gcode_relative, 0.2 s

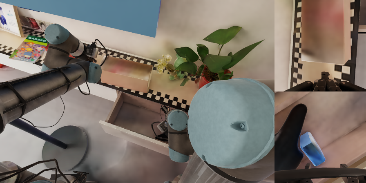R 373 -203 235, 41 -13 -90, 74 63 24, 62. L 641 239 413, 42 -16 -89, -86 24 -45, 0. Camera 66 -3 1018, 52 -1 -85, 0 -100 1

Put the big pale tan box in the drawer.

T1 G91 G1 X-0.6 Y2.3 Z5.2 A1.3 B-0.2 C-2.3 S62.5
T2 G91 G1 X0.0 Y0.0 Z0.0 A0.0 B0.0 C0.0 S0.3
